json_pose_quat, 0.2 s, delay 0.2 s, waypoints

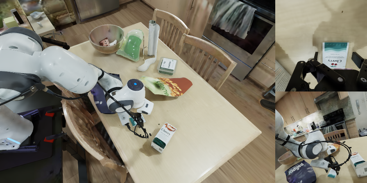R 614 -76 12, 0 0 -100, -12 99 0, 88. Camera 502 -491 915, 16 55 -82, 96 -28 0
{"arm": {"position": [0.614, -0.076, 0.012], "rotation": [0.002, 0.061, -0.998, -0.001], "gripper": 0.088}}

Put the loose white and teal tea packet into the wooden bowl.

{"arm": {"position": [0.616, -0.075, 0.013], "rotation": [0.001, 0.068, -0.998, 0.000]}}
